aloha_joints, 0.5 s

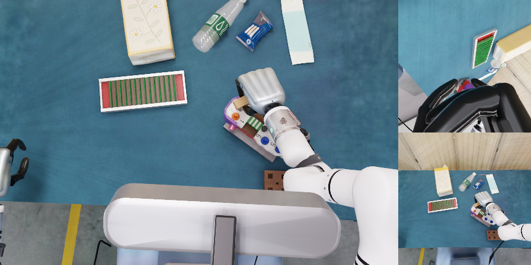R joints 93 -64 -12 -106 -12 49 -21, 466 -98 187, -16 48 -86, 95 32 0, 21, tips -22 103 110, -42 122 137, -43 79 92, -54 79 74, -68 84 61. L joints -11 -69 8 -91 79 95 7, 320 420 187, 42 -61 -67, 88 9 47, 17, tips 29 97 114, 53 115 133, 49 78 87, 63 78 74, 72 83 55. Camera 209 1 1117, 19 1 -98, 3 -100 0
[-0.195, -1.208, 0.148, -1.580, 1.375, 1.657, 0.129, 0.18, 0.029, 0.097, 0.114, 0.053, 0.115, 0.133, 0.049, 0.078, 0.087, 0.063, 0.078, 0.074, 0.072, 0.083, 0.055, 1.615, -1.125, -0.201, -1.858, -0.209, 0.859, -0.361, 0.21, -0.022, 0.103, 0.110, -0.042, 0.122, 0.137, -0.043, 0.079, 0.092, -0.054, 0.079, 0.074, -0.068, 0.084, 0.061]

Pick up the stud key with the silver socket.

[-0.195, -1.208, 0.148, -1.580, 1.375, 1.657, 0.129, 0.18, 0.028, 0.098, 0.114, 0.053, 0.114, 0.133, 0.049, 0.078, 0.087, 0.063, 0.078, 0.074, 0.072, 0.083, 0.055, 1.500, -1.108, -0.170, -1.730, -0.479, 0.719, -0.275, 0.00, -0.022, 0.103, 0.111, -0.042, 0.121, 0.137, -0.043, 0.079, 0.092, -0.054, 0.079, 0.074, -0.068, 0.084, 0.061]
